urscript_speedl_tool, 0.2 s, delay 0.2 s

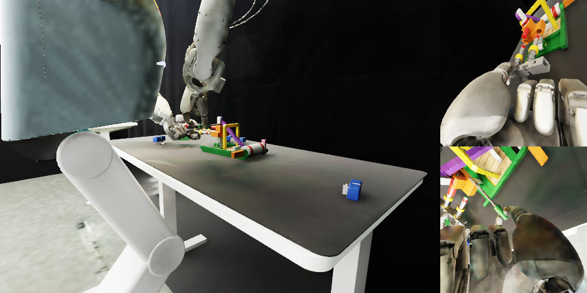R -66 86 811, 36 86 36, 70 0 -71, 10, tips -33 -87 197, -30 -101 197, -18 -75 101, 2 -78 93, 20 -85 82. L -98 129 1035, 91 -2 -41, 2 100 1, 21, tips -45 85 194, -44 114 195, -21 77 100, 0 79 94, 18 86 83. Camera 200, 0 19 98, 100 0 0

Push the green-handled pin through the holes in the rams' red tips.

speedl(in_tool([-0.021, -0.017, 0.024, 0.02, 0.01, -0.02]), a=5) # right
rq_move(255) # right
set_thumb([0.000, 0.000, 0.000]) # right
set_index([0.000, 0.000, 0.000]) # right
set_middle([0.000, 0.000, 0.000]) # right
set_ring([0.000, 0.000, 0.000]) # right
set_little([0.000, 0.000, 0.000]) # right
speedl(in_tool([0.000, 0.000, 0.000, 0.00, 0.00, 0.00]), a=5) # left
rq_move(255) # left
set_thumb([0.000, 0.000, 0.000]) # left
set_index([0.000, 0.000, 0.000]) # left
set_middle([0.000, 0.000, 0.000]) # left
set_ring([0.000, 0.000, 0.000]) # left
set_little([0.000, 0.000, 0.000]) # left
